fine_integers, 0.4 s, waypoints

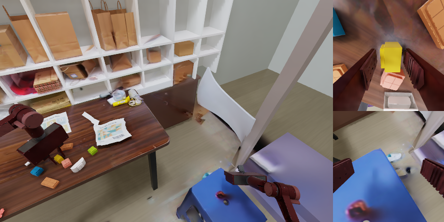R 610 -390 -153, 61 2 -79, -1 -100 -4, 92. L 594 500 28, 1 0 -100, 90 -43 1, 36. Base. Camera 182 1 692, 75 -1 -66, -1 -100 1
61006,-38988,-15350,-29406,407,-10027,9200,59390,50015,2814,26553,16678,57,3616,0,0,0

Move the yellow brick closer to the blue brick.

61034,-38983,-15329,-29390,411,-10034,9200,59392,50036,2133,26610,16654,40,3489,0,0,-4
